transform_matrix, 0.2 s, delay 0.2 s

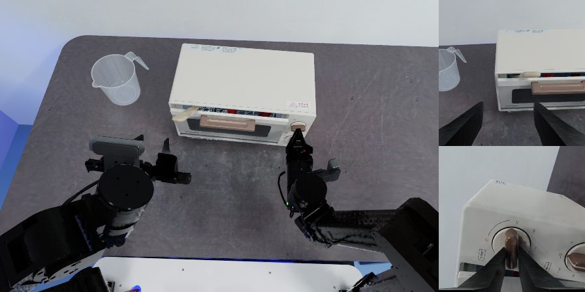R 377 -171 152, 100 -7 -2, -3 -22 -97, 11. L 259 139 321, 90 -12 -41, -13 -99 0, 47. Camera 38 7 774, 43 3 -90, 3 -100 -1
right matrix: -0.068 -0.035 0.997 0.377 -0.972 -0.223 -0.074 -0.171 0.225 -0.974 -0.019 0.152; gripper: 0.011
left matrix: 0.411 -0.130 0.902 0.259 -0.049 -0.992 -0.120 0.139 0.910 0.005 -0.414 0.321; gripper: 0.047

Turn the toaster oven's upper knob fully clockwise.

right matrix: -0.081 -0.017 0.997 0.377 -0.994 0.080 -0.080 -0.174 -0.079 -0.997 -0.023 0.153; gripper: 0.000
left matrix: 0.410 -0.129 0.903 0.259 -0.049 -0.992 -0.119 0.140 0.911 0.005 -0.413 0.322; gripper: 0.048
